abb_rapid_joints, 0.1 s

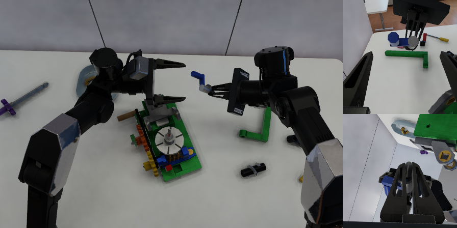R joints 17 117 -111 39 40 124, 426 -92 179, 30 75 -59, -95 15 -28, 10. L joints -24 130 -96 -31 -66 11, 436 -6 207, 2 -100 2, -99 -2 -11, 84. Camera 71 4 894, 38 1 -93, 3 -100 0
T_ROB_R: MoveAbsJ [16.7,117.3,-110.9,39.3,39.8,124.0], vmax, fine, tool0;
T_ROB_R: g_MoveTo 9.5;
T_ROB_L: MoveAbsJ [-23.8,129.8,-96.5,-31.0,-65.7,11.3], vmax, fine, tool0;
T_ROB_L: g_MoveTo 84.2;

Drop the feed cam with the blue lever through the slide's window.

T_ROB_R: g_MoveTo 0.0;
T_ROB_L: MoveAbsJ [-24.6,130.7,-95.6,-35.1,-64.5,8.7], vmax, fine, tool0;
T_ROB_L: g_MoveTo 74.2;
